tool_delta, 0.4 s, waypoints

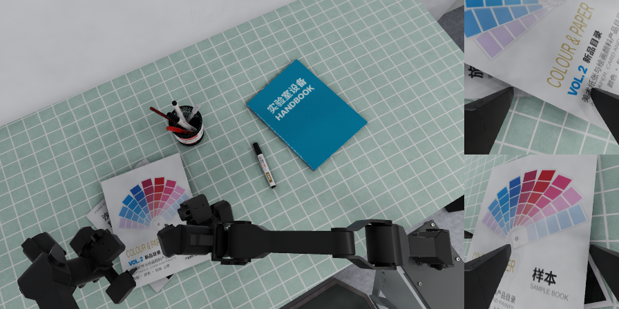R -126 846 71, -58 75 33, 79 41 45, 86. L -279 862 -21, 33 93 18, 70 -12 -70, 86. Camera 908, -1 96 27, 100 1 0

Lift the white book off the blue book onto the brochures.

R496476507504501502500 L493491504497502504499
